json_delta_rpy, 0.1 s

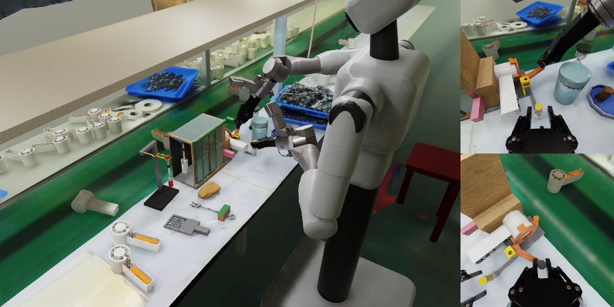R 518 -100 90, 38 43 -82, 75 -66 1, 16. L 394 -43 67, 84 -29 -46, -32 -95 0, 32. Camera -187 1022 825, 46 -69 -56, -84 -55 -1

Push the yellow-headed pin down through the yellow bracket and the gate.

{"right": {"grip": 0.00}, "left": {"position": {"x": 0.9, "y": -0.3, "z": -0.8}, "rotation": {"roll": 0.2, "pitch": 0.3, "yaw": -0.2}, "grip": 0.00}}
